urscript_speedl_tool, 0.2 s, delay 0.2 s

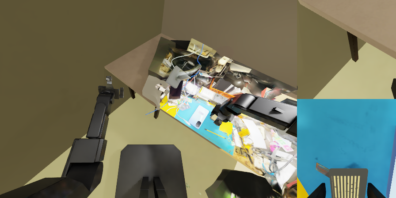R 431 585 206, -1 100 0, -71 0 70, 43. L -233 518 383, -7 55 83, 99 13 0, 99. Base. Camera 597, 0 86 50, 100 0 0

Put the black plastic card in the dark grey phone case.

speedl(in_tool([0.001, 0.001, -0.001, 0.00, 0.00, 0.00]), a=5) # right
rq_move(171) # right
speedl(in_tool([0.000, 0.000, 0.000, 0.00, 0.00, 0.00]), a=5) # left
rq_move(3) # left
set_base([0.000, 0.000, 0.00])
